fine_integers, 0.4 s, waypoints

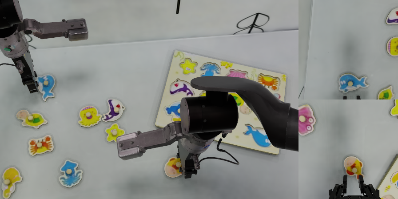R 347 -52 53, -2 9 -100, 99 13 0, 25. L 557 308 49, 0 0 -100, -96 -28 0, 21. Camera 115 21 847, 44 0 -90, 0 -100 0
34714,-5152,5267,-20268,-23053,-874,2453,55690,30755,4904,-25078,18881,24,2093

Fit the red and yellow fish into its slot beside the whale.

34853,-4887,5374,-18880,-25119,-59,2362,55696,30727,4905,-25078,18903,10,2083
